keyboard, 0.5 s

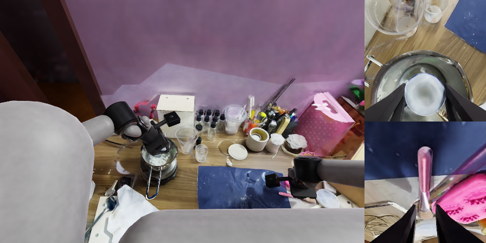R 424 655 271, 34 94 -8, 23 0 97, 22. L -70 522 389, 38 90 21, 48 0 -88, 45. Base. Camera 685, 0 71 70, 100 1 0

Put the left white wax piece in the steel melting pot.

R> f5 s1 z2 L> f11 w1 x45
